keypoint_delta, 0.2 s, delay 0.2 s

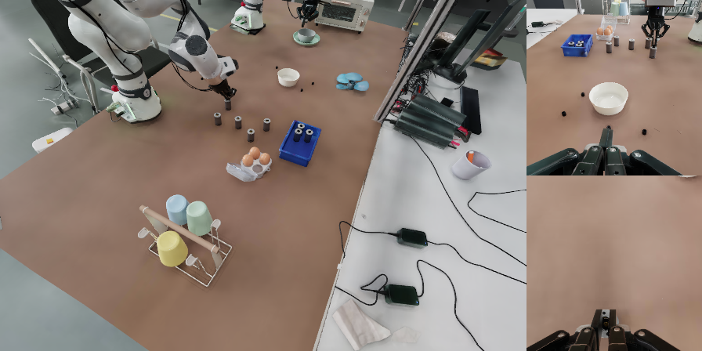R -126 700 938, 20 87 46, 92 0 -40, 11. L 254 567 1428, -31 50 -81, -93 0 36, 0. Camera 769, 5 82 58, 100 -6 0

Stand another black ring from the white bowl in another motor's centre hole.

R500500500506500498494500503 L500500500496500502504500499
